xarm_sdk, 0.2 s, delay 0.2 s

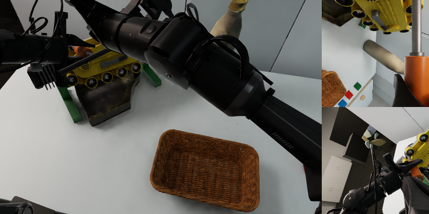R 304 175 458, 58 75 -33, 24 -55 -80, 0. L 382 250 322, 69 -51 -52, 62 3 79, 22. Camera -54 -6 715, 60 9 -79, 18 -98 2
right.set_servo_cartesian([303.6, 175.4, 457.5, -112.7, -29.7, -26.0])
right.set_gripper_position(0)
left.set_servo_cartesian([381.6, 249.8, 321.8, 123.3, 19.6, 65.9])
left.set_gripper_position(191)

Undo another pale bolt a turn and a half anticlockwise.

right.set_servo_cartesian([306.1, 176.0, 454.7, -112.4, -29.8, -26.2])
left.set_servo_cartesian([378.4, 235.1, 325.9, 122.6, 21.2, 63.4])
left.set_gripper_position(0)
